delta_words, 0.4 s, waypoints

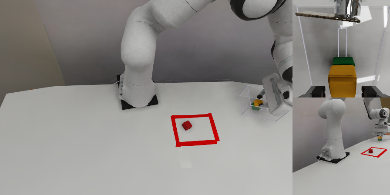R 575 670 481, -35 93 7, -18 0 -98, 41. Camera 728, 5 81 58, 100 -6 0

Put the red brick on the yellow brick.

R up 30 tipaway 0 open 1
